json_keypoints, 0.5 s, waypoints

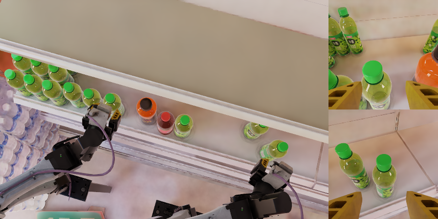R 239 -454 249, 82 -26 -51, -31 -95 -1, 50. L 276 104 225, 91 -10 -40, -11 -99 0, 49. Camera 56 -145 1495, 21 6 -98, 28 -96 0
{"right": {"points": [140.6, -422.0, 309.9, 249.8, -420.5, 249.1, 228.2, -486.7, 248.6]}, "left": {"points": [166.2, 116.4, 273.0, 272.0, 69.9, 225.4, 279.6, 138.9, 225.5]}}

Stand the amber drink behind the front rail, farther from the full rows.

{"right": {"points": [140.6, -422.1, 309.8, 249.8, -420.4, 249.1, 228.2, -486.7, 248.6]}, "left": {"points": [189.7, 68.3, 275.9, 273.9, -19.2, 240.6, 309.9, 51.6, 240.5]}}
